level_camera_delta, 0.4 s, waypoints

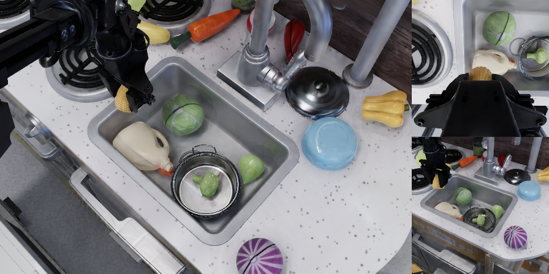R -103 486 309, 1 100 -2, 76 -1 -65, 30. Camera 550, 0 89 45, 100 0 0

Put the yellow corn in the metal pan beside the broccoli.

R577511400501501500493
